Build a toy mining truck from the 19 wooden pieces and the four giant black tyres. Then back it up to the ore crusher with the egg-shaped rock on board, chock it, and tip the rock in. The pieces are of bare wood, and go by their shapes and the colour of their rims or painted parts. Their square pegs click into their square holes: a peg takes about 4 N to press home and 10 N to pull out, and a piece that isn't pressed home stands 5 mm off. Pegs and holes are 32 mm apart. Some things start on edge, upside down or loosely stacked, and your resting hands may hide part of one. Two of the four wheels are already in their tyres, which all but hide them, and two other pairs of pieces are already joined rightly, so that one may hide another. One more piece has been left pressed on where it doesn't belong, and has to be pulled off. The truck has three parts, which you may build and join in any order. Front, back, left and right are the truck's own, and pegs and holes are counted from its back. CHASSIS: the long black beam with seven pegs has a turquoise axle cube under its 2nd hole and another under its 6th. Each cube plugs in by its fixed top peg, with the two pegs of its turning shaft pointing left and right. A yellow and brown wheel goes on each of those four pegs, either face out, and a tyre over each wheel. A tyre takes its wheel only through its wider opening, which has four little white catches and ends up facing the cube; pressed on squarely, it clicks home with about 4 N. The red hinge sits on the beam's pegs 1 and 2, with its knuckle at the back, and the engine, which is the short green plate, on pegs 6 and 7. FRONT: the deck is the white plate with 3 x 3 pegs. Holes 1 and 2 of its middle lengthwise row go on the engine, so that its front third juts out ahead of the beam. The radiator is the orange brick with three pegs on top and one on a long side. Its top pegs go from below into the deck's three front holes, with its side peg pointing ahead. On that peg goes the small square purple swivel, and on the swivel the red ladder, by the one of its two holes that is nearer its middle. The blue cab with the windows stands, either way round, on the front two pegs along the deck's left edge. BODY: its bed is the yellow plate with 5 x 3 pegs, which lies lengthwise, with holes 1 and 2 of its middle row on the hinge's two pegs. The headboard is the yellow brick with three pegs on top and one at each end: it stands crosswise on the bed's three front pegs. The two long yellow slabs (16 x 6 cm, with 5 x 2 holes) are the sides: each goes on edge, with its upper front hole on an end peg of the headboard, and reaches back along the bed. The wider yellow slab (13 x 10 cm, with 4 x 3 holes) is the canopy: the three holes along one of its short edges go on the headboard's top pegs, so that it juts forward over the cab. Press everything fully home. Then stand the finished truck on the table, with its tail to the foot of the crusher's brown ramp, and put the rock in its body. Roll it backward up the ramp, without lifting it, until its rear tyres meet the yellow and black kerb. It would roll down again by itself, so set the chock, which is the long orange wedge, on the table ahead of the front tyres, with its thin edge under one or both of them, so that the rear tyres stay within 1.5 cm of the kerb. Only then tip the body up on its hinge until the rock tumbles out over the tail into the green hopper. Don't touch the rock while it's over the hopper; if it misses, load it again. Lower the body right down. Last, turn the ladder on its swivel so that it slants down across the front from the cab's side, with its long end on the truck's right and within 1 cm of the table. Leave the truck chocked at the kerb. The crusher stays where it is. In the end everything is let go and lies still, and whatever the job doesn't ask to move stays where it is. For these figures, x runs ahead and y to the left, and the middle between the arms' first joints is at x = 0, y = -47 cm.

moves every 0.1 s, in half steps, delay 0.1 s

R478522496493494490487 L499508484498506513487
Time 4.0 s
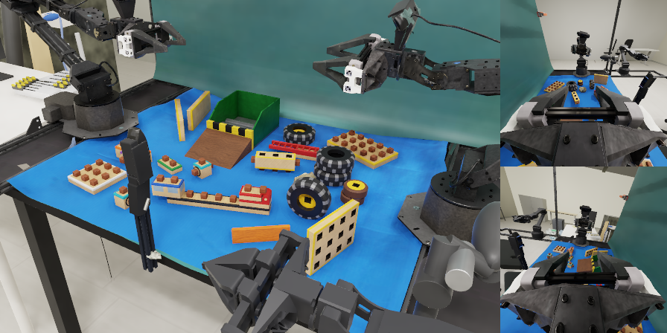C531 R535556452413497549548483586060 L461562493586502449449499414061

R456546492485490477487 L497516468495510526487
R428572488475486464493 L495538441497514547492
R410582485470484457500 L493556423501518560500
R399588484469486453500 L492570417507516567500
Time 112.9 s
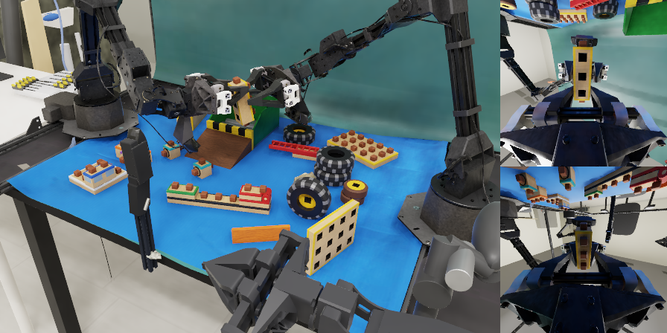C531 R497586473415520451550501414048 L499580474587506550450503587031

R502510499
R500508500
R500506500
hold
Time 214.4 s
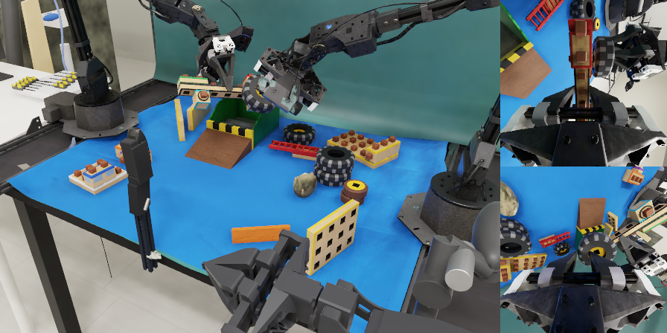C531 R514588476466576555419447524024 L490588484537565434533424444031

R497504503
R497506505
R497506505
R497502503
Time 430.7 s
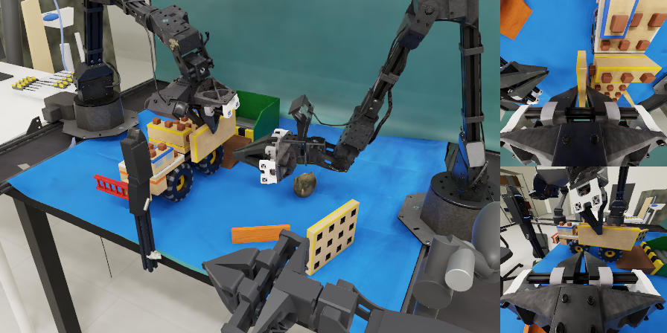C531 R493603443403507525525500597000 L480600458513596524413500549015

hold
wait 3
L499502502
L497502503
L497502503
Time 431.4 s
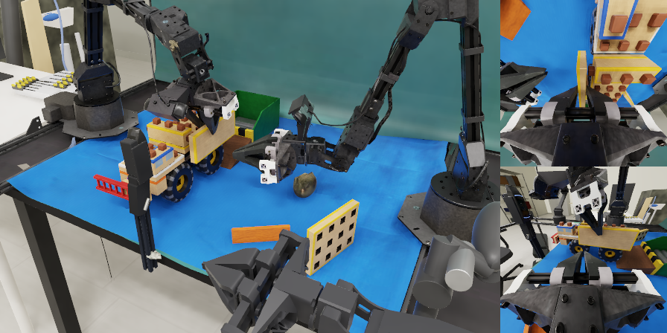C531 R493603443403507525525500597000 L480601459513596524413499549015

L496498501
L497498503
L497498503
L497498503
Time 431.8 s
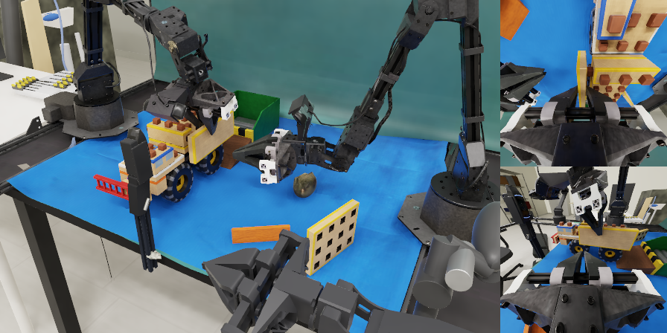C531 R493603443403507525525500597000 L479601459513596524413499549015

hold
L495500504
L491500505
L493500504
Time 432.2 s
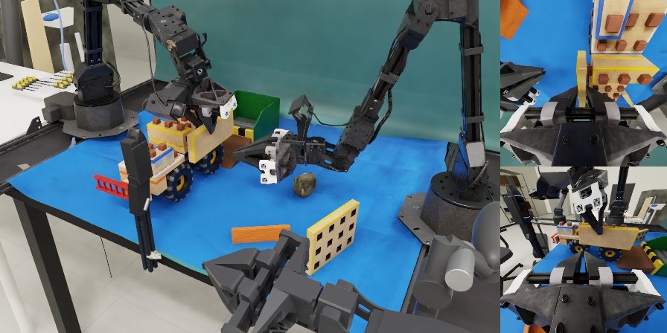C531 R493603443403507525525500597000 L478601460513596524413499549015

L496500501
hold
hold
hold
L500500500500500500518
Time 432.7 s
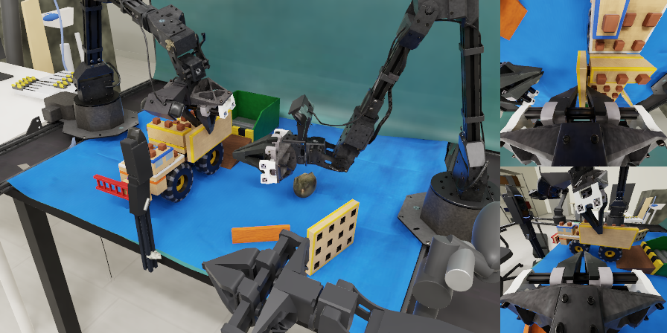C531 R493603443403507525525500597000 L478601460513596524413499549017

L500500500500500500518
L500500500500500500514
hold
hold
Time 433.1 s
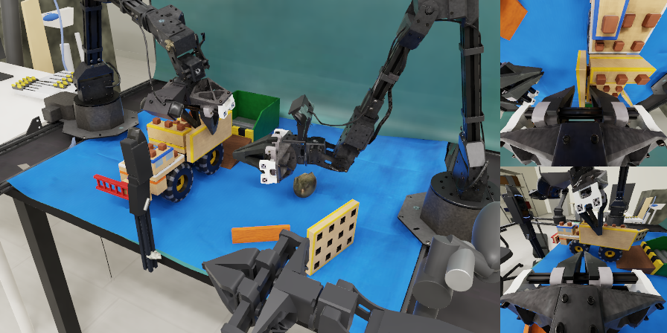C531 R493603443403507525525500597000 L478601460513596524413499549032

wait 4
L498470494
L494440487
L495446485
L496470487
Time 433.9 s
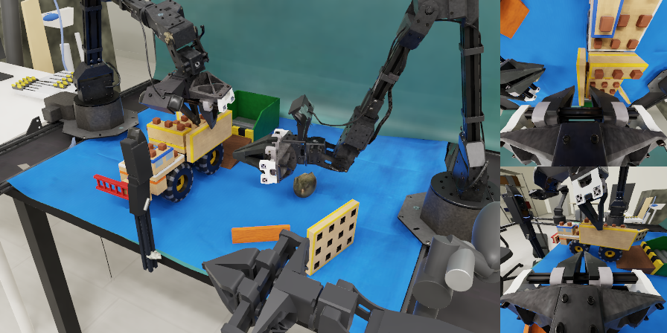C531 R493603443403507525525500597000 L477595459512596525412499548032

L502488491
L502492493
L502494493
L502494493
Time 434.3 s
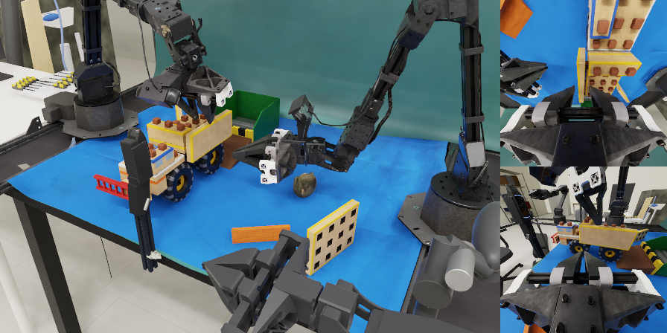C531 R493603443403507525525500597000 L477594458513596525412499548032

L501496496
hold
hold
hold
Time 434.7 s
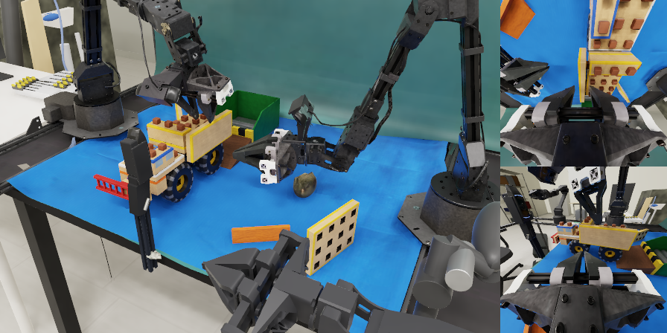C531 R493603443403507525525500597000 L477593458513596524412500548032

L493486525496494501500
L484470551494486502500
L469476599490472503500
L462494639488460502500
L458514659486456502500
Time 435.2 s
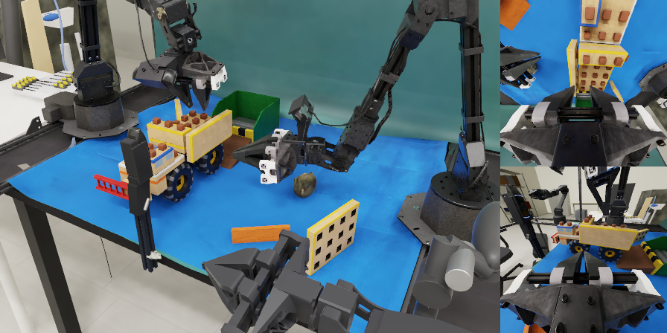C531 R493603443403507525525500597000 L472588471510598519408502538032

L453530658487456504500
L450544655487456506500
L447552652487456506500
L449562649485456507500
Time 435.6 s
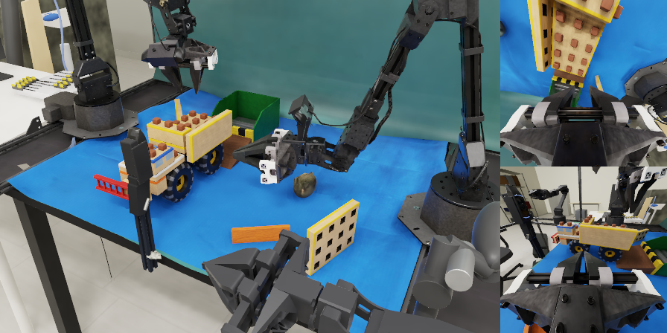C531 R493603443403507525525500597000 L464592498506599511401504513032

L448568645486458508500
L448582641488460508500
L448590634488460508500
L460588598490470509500
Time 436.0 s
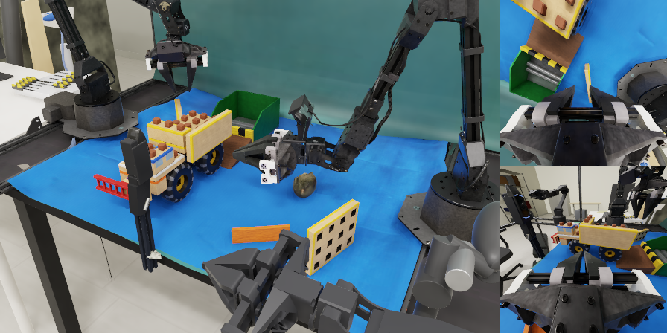C531 R493603443403507525525500597000 L456603522504600503401504490032

L470578561494478508500
L480554525496490507500
L484536509498496509500
L485524507499496511500
